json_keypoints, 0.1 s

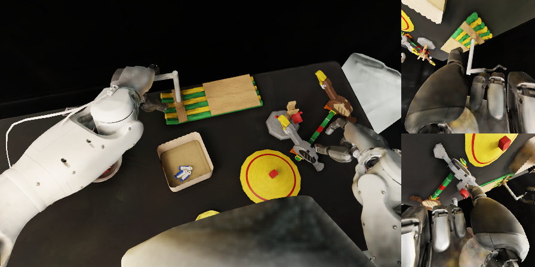R 403 -349 102, 35 23 -91, -59 81 -2, 42, tips -58 -64 202, -54 -116 202, -28 -75 100, -8 -78 94, 10 -86 82. L 602 67 163, 27 -24 -93, 96 11 25, 76, tips -57 53 198, -57 144 198, -26 77 97, -6 80 93, 13 86 84. Camera 180 34 788, 41 -8 -91, -20 -98 0
{"right": {"points": [361.7, -376.2, 211.6, 421.7, -374.1, 103.2, 385.2, -324.0, 101.7], "thumb": [-58.0, -64.2, 201.7], "index": [-54.3, -115.9, 201.7], "middle": [-28.3, -74.7, 99.6], "ring": [-8.4, -78.0, 93.7], "little": [9.9, -85.9, 81.8]}, "left": {"points": [569.9, 96.4, 274.6, 648.2, 72.3, 174.6, 555.3, 62.0, 150.8], "thumb": [-57.1, 53.5, 198.2], "index": [-56.8, 143.5, 198.1], "middle": [-25.9, 77.2, 97.3], "ring": [-5.6, 79.5, 93.1], "little": [13.2, 86.3, 83.9]}}

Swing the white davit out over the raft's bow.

{"right": {"points": [361.6, -376.4, 211.9, 422.2, -375.1, 103.4, 384.3, -323.1, 101.9], "thumb": [-58.1, -64.4, 201.6], "index": [-54.0, -115.4, 201.6], "ring": [-8.4, -78.1, 93.6]}, "left": {"points": [569.3, 96.7, 274.5, 649.2, 72.8, 175.0, 553.6, 62.1, 150.3], "thumb": [-57.0, 54.0, 198.2], "index": [-56.5, 142.8, 198.2], "little": [13.2, 86.3, 83.8]}}
